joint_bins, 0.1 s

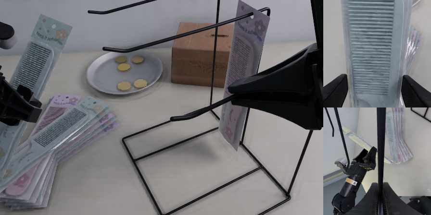R joints 7 51 -38 60 48 29, 197 -105 283, 43 78 -46, -43 -27 -86, 4. L joints -23 77 -43 23 24 -13, 329 207 164, 63 -7 -77, -37 -90 -22, 60. Camera 5 -34 450, 72 3 -69, 0 -100 -4

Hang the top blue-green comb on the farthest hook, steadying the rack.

128 128 128 128 128 128 0 131 122 138 134 110 129 140
